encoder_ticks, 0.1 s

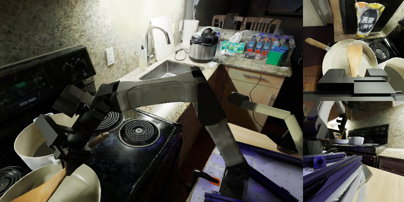R joints 31 121 111 -41 -30 -38, 425 321 188, 23 71 -67, 97 -22 9, 15. Camera 65 471 629, 42 -72 -55, -86 -51 0
2396,3419,3316,1580,1709,1617,15

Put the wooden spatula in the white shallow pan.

2404,3412,3283,1608,1706,1615,0
